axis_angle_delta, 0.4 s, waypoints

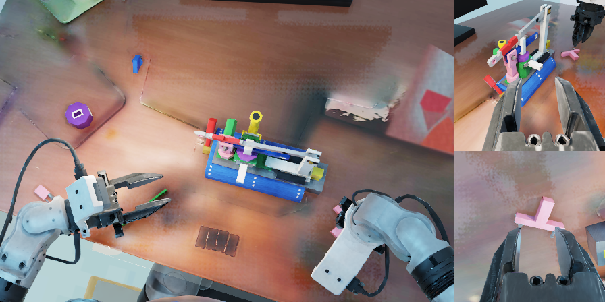R 229 -167 56, 1 0 -100, 35 94 0, 34. L 197 131 155, 55 -82 -15, -82 -56 5, 32. Camera 97 3 961, 22 6 -97, 26 -96 0

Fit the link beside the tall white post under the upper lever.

right position: -0.1 1.0 -4.0; rotation: -0.02 0.03 -1.00 6.6; gripper: 3.4
left position: 0.0 0.0 0.0; rotation: 0.22 0.40 -0.89 0.1; gripper: 3.3
